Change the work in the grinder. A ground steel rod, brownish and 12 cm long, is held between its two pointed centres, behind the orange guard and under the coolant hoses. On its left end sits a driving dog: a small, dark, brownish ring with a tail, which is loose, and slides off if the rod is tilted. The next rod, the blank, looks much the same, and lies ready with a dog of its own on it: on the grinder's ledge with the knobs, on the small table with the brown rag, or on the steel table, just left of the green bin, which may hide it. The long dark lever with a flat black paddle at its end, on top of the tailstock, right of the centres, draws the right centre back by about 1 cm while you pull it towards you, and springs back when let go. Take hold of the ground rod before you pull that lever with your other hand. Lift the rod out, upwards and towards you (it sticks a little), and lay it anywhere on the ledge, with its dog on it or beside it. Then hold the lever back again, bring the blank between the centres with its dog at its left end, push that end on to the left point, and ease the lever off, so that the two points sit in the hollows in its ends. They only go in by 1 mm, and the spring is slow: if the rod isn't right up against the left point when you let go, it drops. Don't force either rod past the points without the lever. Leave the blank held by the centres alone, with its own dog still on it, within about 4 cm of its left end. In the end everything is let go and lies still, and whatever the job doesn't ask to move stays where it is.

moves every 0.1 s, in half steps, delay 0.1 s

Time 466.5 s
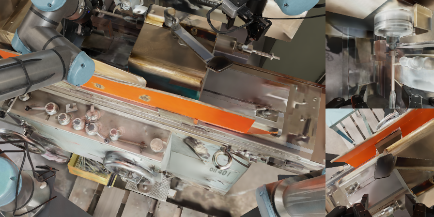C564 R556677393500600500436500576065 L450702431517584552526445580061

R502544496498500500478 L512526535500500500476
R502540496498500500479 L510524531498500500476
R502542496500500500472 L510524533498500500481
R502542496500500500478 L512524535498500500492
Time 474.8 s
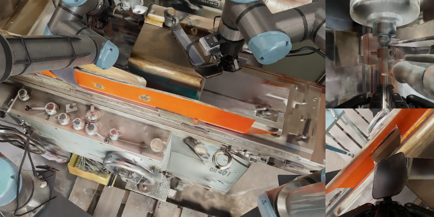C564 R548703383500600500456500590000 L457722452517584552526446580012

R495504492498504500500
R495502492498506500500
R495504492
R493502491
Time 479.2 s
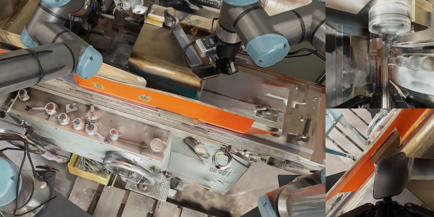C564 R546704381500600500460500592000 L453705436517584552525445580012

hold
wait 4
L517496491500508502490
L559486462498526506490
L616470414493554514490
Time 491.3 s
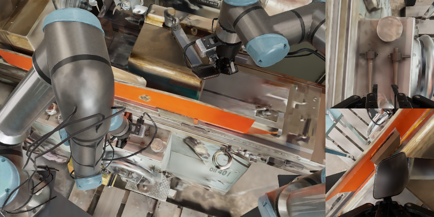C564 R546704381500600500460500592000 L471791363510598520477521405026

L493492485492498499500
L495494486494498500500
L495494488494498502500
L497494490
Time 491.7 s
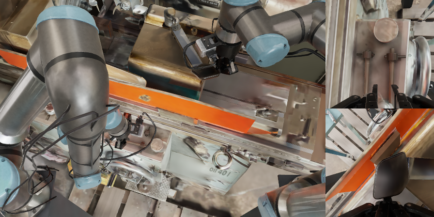C564 R546704381500600500460500592000 L471790362510598517477519404026

L497496490494498502500
L497496492
L497496492
L497496492496500500500
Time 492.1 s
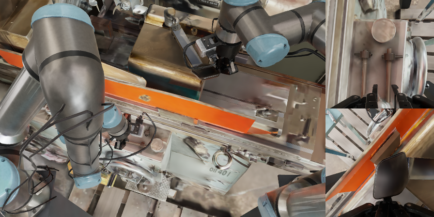C564 R546704381500600500460500592000 L471789360509599515478516404026

L497496492
L497496492496500500500
L497496492
L497496492496500500500
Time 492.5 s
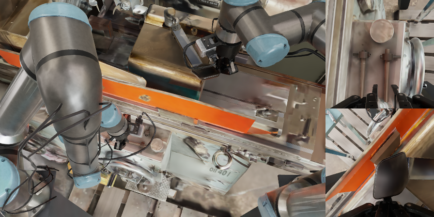C564 R546704381500600500460500592000 L470789359509599513478515404026

L497496492
L497496492496498500500
L497496492
L496498494
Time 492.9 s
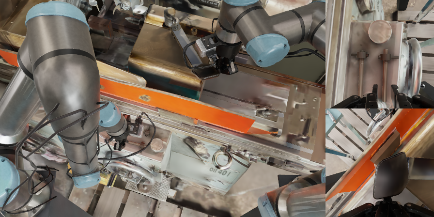C564 R546704381500600500460500592000 L470788358509599512478514403026

L496498496
L496498498
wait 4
L500512502496502502500
L502524502494504502500
L504524504494504502500
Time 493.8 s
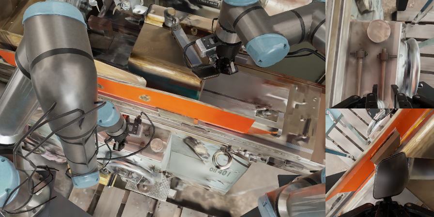C564 R546704381500600500460500592000 L470788358509599511479513403026

L504530504492504501500
L504532504492504501500
L504532504492504501500
L504532504494504502500
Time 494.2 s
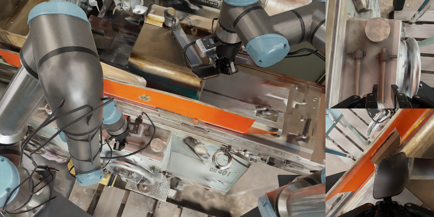C564 R546704381500600500460500592000 L470791358509599508477509403026

L504532504494504502500
L504530504
L504526502
L504524502496502500500
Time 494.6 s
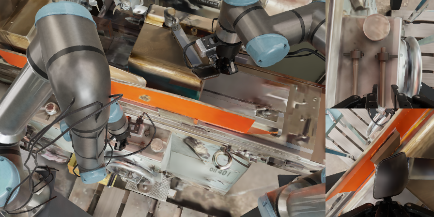C564 R546704381500600500460500592000 L470795359508600505476507403026

L504522502
L504520502
L504520502
L504518502
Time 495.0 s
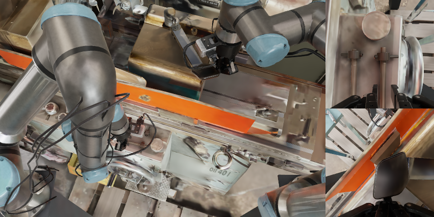C564 R546704381500600500460500592000 L470797359508600503475505403026

L504516502498500502500
L502514502
L502512500
L502512500
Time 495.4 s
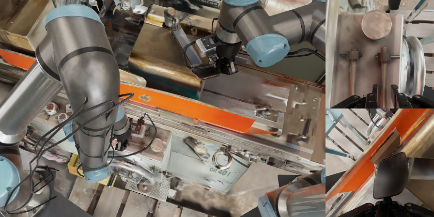C564 R546704381500600500460500592000 L471799359508600503475505403026

L502512500
L502510500
L502510500
L502510500
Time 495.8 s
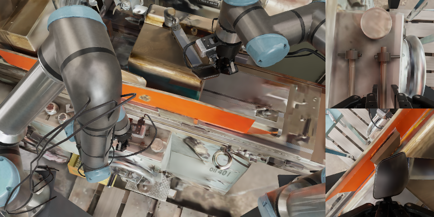C564 R546704381500600500460500592000 L470800359507600502475504403026

L502510500
L502510500
L502510502
L504510502
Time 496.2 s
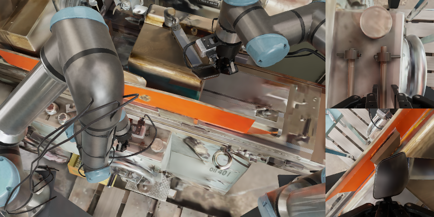C564 R546704381500600500460500592000 L470801359507600502475504403026

L504510502
L504510502
L502508500
L502506500
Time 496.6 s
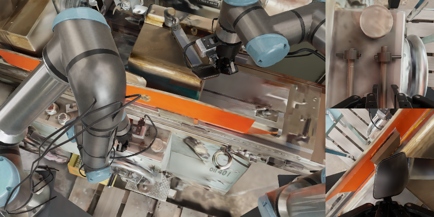C564 R546704381500600500460500592000 L471802359507600502475504403026

hold
hold
hold
hold
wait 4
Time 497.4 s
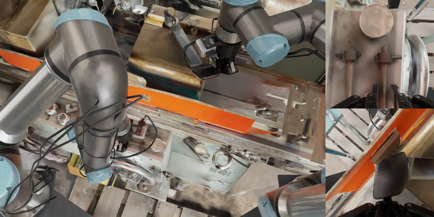C564 R546704381500600500460500592000 L471803359507600502475504403026

L500500500498502500475
L500498500498500500475
L500500500498500500475
hold
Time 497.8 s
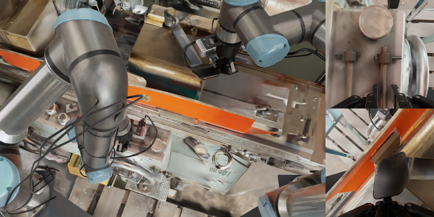C564 R546704381500600500460500592000 L471803359507600502475504403019

L500498500500500500488
L500498500500500500489
L500498500500500500489
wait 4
L498490500
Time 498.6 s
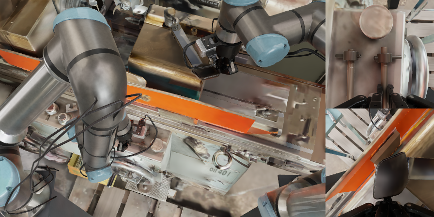C564 R546704381500600500460500592000 L471803359507600501475503403011

L498478498
L498468494504494502490
L497462490506488504490
L497458486510482507490
L497458484512478507490
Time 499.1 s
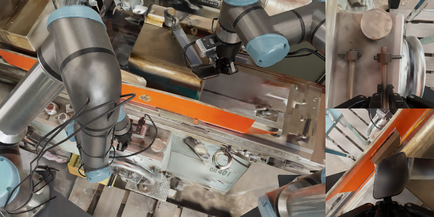C564 R546704381500600500460500592000 L471799358506600503478504403011

L497458482514474507490
L497458480514470507490
L500460476516464507490
L502462474516458507490
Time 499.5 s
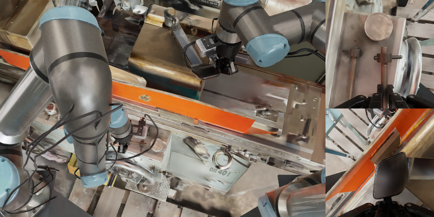C564 R546704381500600500460500592000 L470794356503600509489509401011

L506464470516454507490
L508466468518450505490
L508468468518448505490
L508470466518446505490
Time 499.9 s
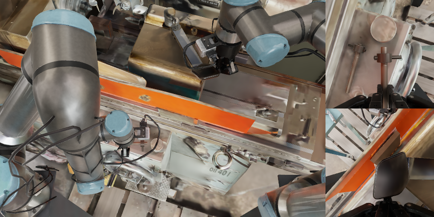C564 R546704381500600500460500592000 L471790352497599516508516402011

L510470467518444505490
L510470467518444505490
L510468467518444503490
L512468467518444503490
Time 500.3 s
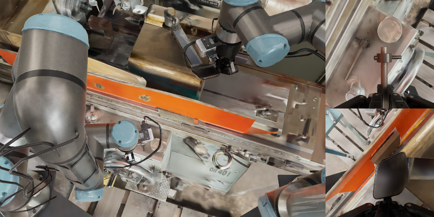C564 R546704381500600500460500592000 L472786349491597521527522406011

L512468467518444503490
L512468467518444503490
L510476475514458503490
L507484482510470503490
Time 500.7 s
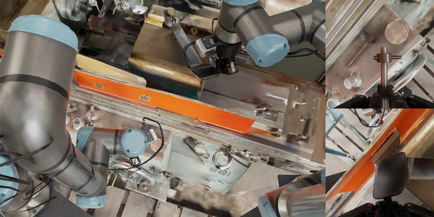C564 R546704381500600500460500592000 L473782345484595525549530418011

L505490490506484500490
L504494494502492500490
L502498496
L502498498
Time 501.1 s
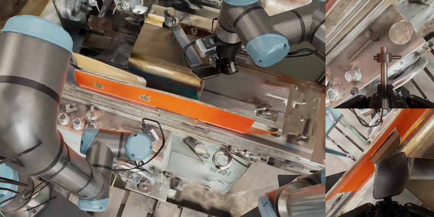C564 R546704381500600500460500592000 L473781343481595526554532422011

hold
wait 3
L510494499500498498490
L535474492496492494490
L569442485491484485490
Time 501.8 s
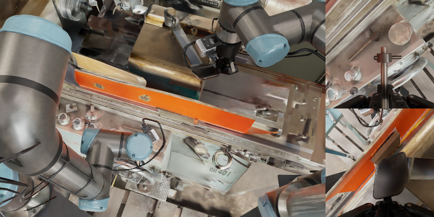C564 R546704381500600500460500592000 L474781343482595526555531423011

L608396477484474475490
L640338472476466466490
L661276469471458458490
L628308475476464464490
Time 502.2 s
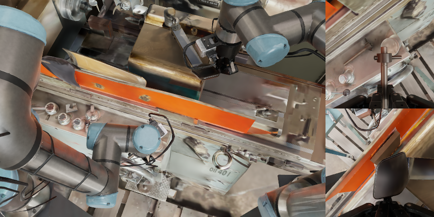C564 R546704381500600500460500592000 L488767340490598517566519428011

L622258476473462462490
L581314484480472473490
L573256483474466466490
L555200482471462460490
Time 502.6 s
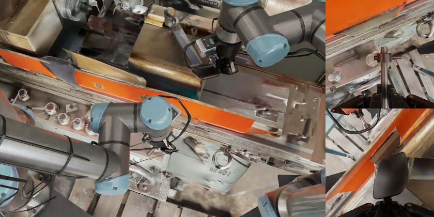C564 R546704381500600500460500592000 L501744337501600507577504436011

L539248485474470466490
L513202481470466464490
L499280486478476472490
L475244482476474470490
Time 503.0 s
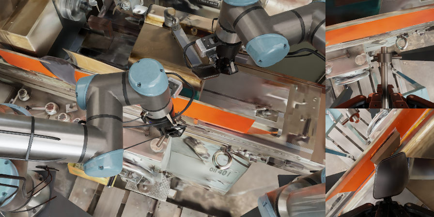C564 R546704381500600500460500592000 L507708335518598496585483450012

L449226478474474468490
L451278481480480475490
L433276477478480474490
L427304477482482477490
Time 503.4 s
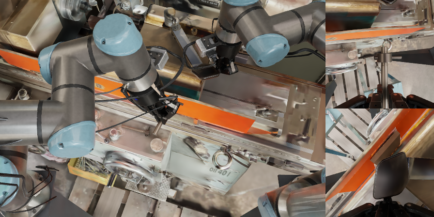C564 R546704381500600500460500592000 L502679333530595489586468460012

L435340481483486481490
L451388487489490487490
L468432492493494491490
L482464495496496496490
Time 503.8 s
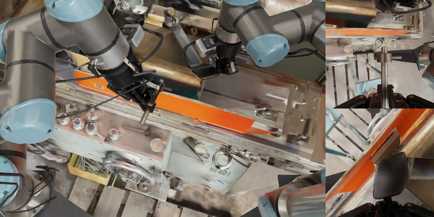C564 R546704381500600500460500592000 L495661330537592485585460467012

L492484497
L496492500
hold
hold
